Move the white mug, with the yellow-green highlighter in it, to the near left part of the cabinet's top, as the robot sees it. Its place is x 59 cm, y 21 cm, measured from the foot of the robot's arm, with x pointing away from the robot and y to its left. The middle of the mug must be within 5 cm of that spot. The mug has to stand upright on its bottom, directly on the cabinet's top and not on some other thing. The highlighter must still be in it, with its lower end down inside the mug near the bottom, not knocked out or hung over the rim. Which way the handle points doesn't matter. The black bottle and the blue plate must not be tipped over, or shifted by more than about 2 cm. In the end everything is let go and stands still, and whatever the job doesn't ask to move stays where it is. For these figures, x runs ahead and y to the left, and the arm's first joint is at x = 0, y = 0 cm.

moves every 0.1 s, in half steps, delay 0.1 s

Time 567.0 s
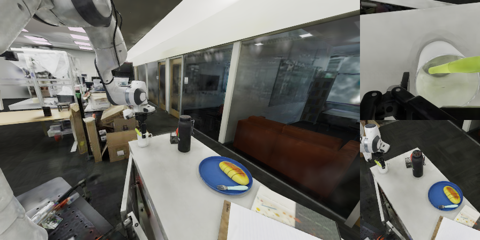C519 R445596438500600499459501591089e430457347

R494402482
R494416482
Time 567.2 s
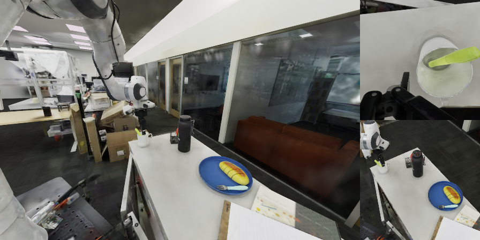C519 R446587438501600499459501591089e429452343

R492436483
R492466483
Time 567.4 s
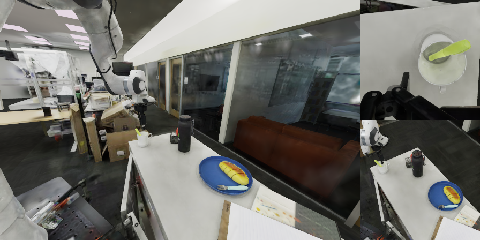C519 R446581437501600499459501591089e429449340

R490488487
R491502490
